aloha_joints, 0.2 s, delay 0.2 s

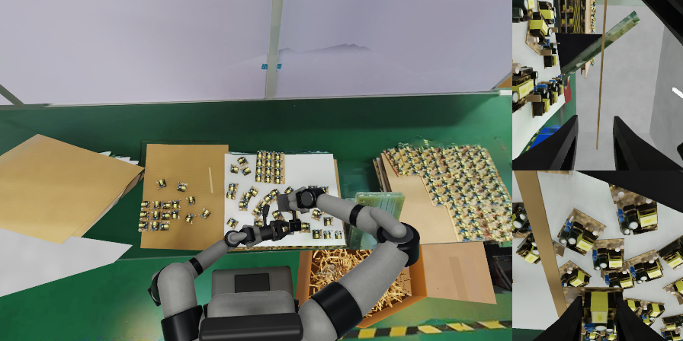R joints -77 52 -97 -103 -60 -25 -37, 386 -157 101, 26 2 -96, -10 100 0, 23. L joints -1 29 -54 -103 94 25 -15, 292 -174 81, 19 -98 0, 0 0 100, 25. Camera 63 -5 1163, 40 -3 -91, -4 -100 1
[-0.024, 0.504, -0.944, -1.794, 1.639, 0.439, -0.265, 0.28, -1.338, 0.902, -1.692, -1.806, -1.040, -0.432, -0.644, 0.25]

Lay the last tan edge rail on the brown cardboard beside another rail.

[-0.024, 0.461, -0.950, -1.767, 1.630, 0.436, -0.256, 0.26, -1.338, 0.902, -1.692, -1.806, -1.040, -0.432, -0.644, 0.00]
